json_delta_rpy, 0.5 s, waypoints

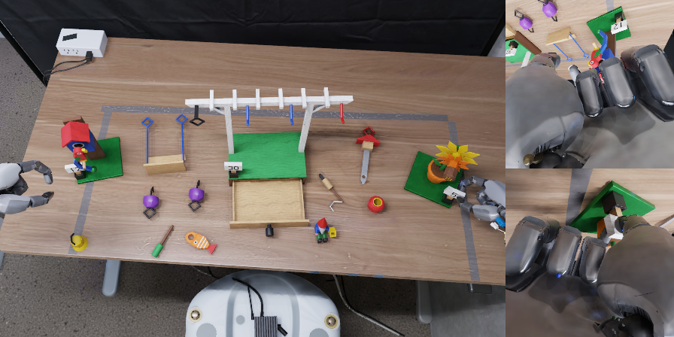R 496 -489 59, 25 55 -80, -92 40 -1, 8, tips -42 -157 230, -39 -171 231, -20 -146 137, 1 -146 132, 19 -154 122. L 371 470 279, 16 -50 -85, 93 37 -4, 19, tips -32 155 231, -32 182 231, -8 146 136, 12 148 131, 31 153 121. Camera 26 25 1133, 43 2 -90, 5 -100 0

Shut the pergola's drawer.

{"right": {"position": {"x": -0.2, "y": 0.0, "z": 0.2}, "grip": 0.35, "thumb": {"thumb_x": -5.3, "thumb_y": 11.9, "thumb_z": 5.3}, "index": {"index_x": -4.0, "index_y": -11.2, "index_z": 4.2}}, "left": {"position": {"x": 0.0, "y": 0.0, "z": 0.1}, "grip": 0.22, "thumb": {"thumb_x": 0.3, "thumb_y": 0.7, "thumb_z": -0.3}, "index": {"index_x": 0.0, "index_y": -0.1, "index_z": -0.1}, "middle": {"middle_x": -0.1, "middle_y": 0.1, "middle_z": -0.1}, "ring": {"ring_x": 0.0, "ring_y": -0.1, "ring_z": 0.1}}}
